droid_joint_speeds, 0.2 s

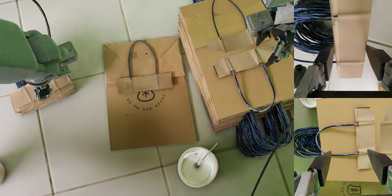R joints 44 56 -120 75 47 1 -57, 469 -277 286, -19 13 -97, 96 24 -15, 56. L joints -28 -75 132 -78 -97 30 -1, 463 278 111, 9 23 -97, -89 -42 -18, 47. Camera 121 1 1194, 27 -1 -96, -4 -100 0

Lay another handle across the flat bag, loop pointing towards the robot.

[0.00, 0.00, 0.00, 0.00, 0.00, 0.00, 0.00, 0.44, -0.09, 0.22, -0.27, -0.27, -0.59, -0.02, -0.56, 0.59]
